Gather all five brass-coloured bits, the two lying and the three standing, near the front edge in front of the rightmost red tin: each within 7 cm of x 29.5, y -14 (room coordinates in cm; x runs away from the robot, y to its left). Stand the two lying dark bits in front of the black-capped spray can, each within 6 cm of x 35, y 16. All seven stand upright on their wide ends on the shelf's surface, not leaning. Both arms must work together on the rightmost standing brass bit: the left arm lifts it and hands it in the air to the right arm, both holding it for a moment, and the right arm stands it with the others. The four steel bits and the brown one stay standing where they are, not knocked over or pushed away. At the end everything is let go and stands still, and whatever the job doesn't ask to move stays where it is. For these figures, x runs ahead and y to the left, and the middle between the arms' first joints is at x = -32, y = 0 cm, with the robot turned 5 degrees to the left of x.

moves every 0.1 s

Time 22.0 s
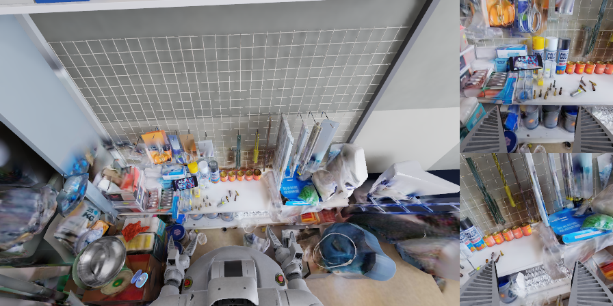C550 R556781349497536593596528492119e525730193 L431784347503540592600498497119e428727186

L502506512500501501500
L504513524501503501500
L506518535502505502476
L507520540502506503476
L507518541502506503468
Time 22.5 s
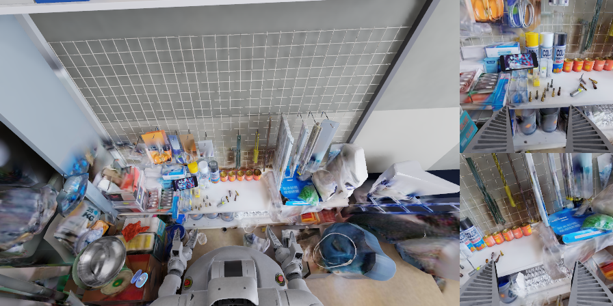C550 R556781349497536593596528492119e525730193 L433791358507539592600500492092e424742194

L506516539502506502481
L505517538502506503468
L505518537502505503480
L507519539502505502469
L508520542502506502481
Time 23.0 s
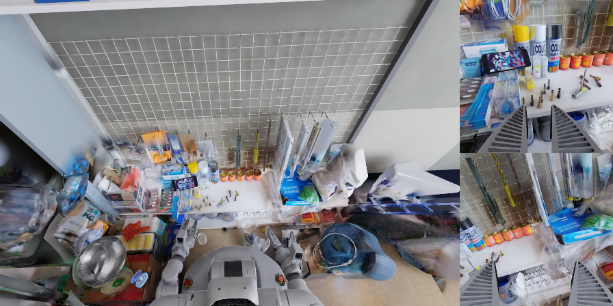C550 R556781349497536593596528492119e525730193 L436801375515538591598504483038e417758212

L509523548503507503480
L510526553503507503492
L507522545502504502495
L504516535
L503508518
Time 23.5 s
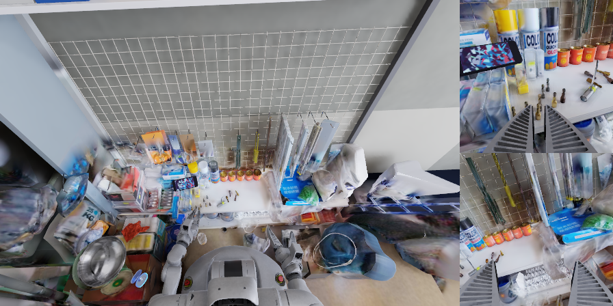C550 R556781349497536593596528492119e525730193 L440814397521536591596508475017e413768233

L500501507
L500499502
hold
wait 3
L502505506
L503510512
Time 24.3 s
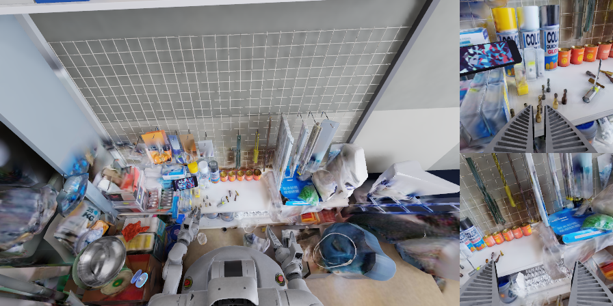C550 R556781349497536593596528492119e525730193 L441816399521536591596508474017e413769236

L502509513501500501500
L502506512
L502504508
L501501505
L500500502500500500482
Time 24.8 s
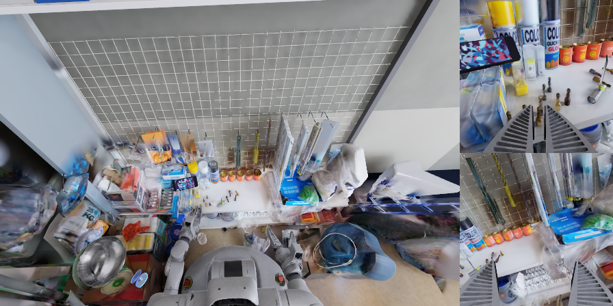C550 R556781349497536593596528492119e525730193 L441818403521535591596509475011e413771240

L500500501500500500482
L500501500500500500495
L500501500500500500495
L509493499499500500495
L517486497
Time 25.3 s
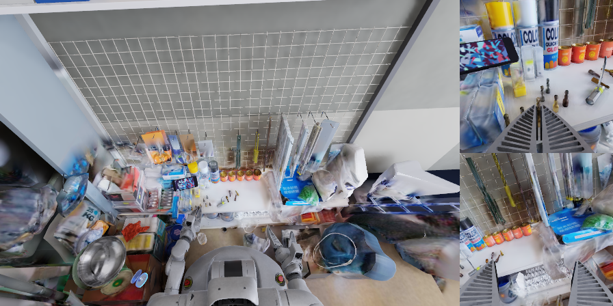C550 R556781349497536593596528492119e525730193 L443817403521536591596509474005e414771241

L536482498500503499495
L551485497500505499495
L562487501499507499495
L565488504499507499495
L566490508500507499495
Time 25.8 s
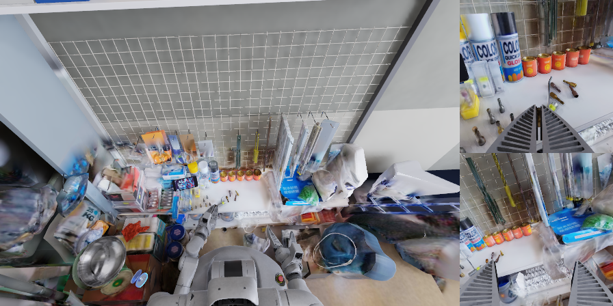C550 R556781349497536593596528492119e525730193 L473811403531537588593508464005e420774247

L566492510500507499495
L566496513499507499495
L566497515499507499495
L565498518499507499495
L566498520499507499495
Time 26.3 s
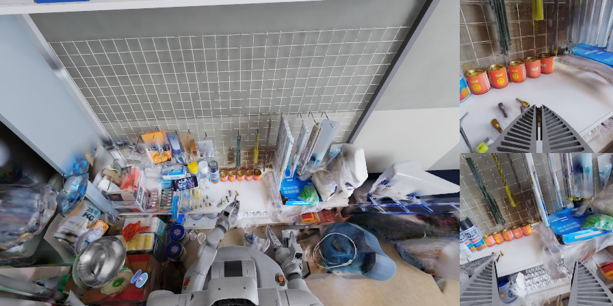C550 R556781349497536593596528492119e525730193 L508811409543538582587505451005e430777263

L565499522499507500495
L565500524500506500495
L561502524500505499495
L558502524500505499495
L543504519
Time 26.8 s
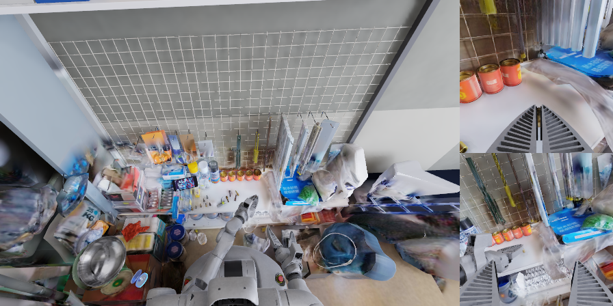C550 R556781349497536593596528492119e525730193 L537815419551539576582505443005e442774283

L530505514
L515505506
L506503502e496497510
L502502501e492498508
L497503503
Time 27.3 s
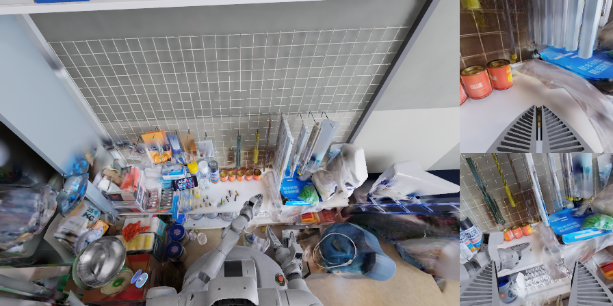C550 R556781349497536593596528492119e525730193 L543817421552539576582505443005e445771290

hold
hold
hold
hold
L500500499500500500514
L500500499500500500511
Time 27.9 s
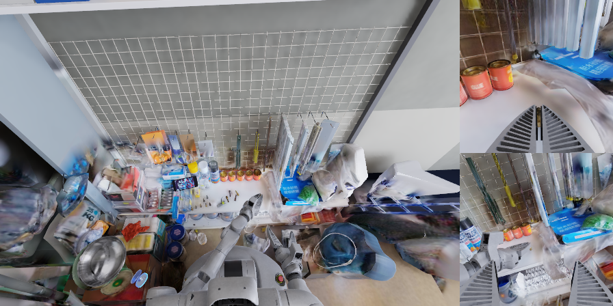C550 R556781349497536593596528492119e525730193 L543817422551539577582505443010e444772289

L488497492500498499509
L477492485500497499500
L456494478499489499500
L442496475499481499500
L434500471499476499500
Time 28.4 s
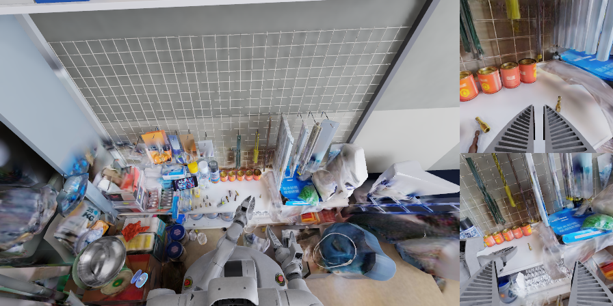C550 R556781349497536593596528492119e525730193 L524812414536537585591504459014e442776273

L431500471499473498500e506505443
L429500474499471498500e511501451
L431499476499471497500
L431499480500470497500
L428499483501469498500
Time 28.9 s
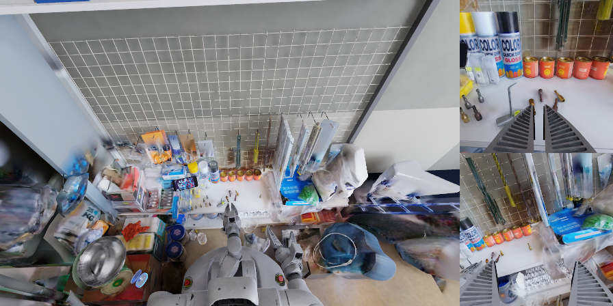C550 R556781349497536593596528492119e525730193 L487811403490537593599500511014e450776253

L428500485501469498500e514497497
L428500488501469498500e511498508
L428498495502471498500
L428499498502472498500
L435500500502476498500
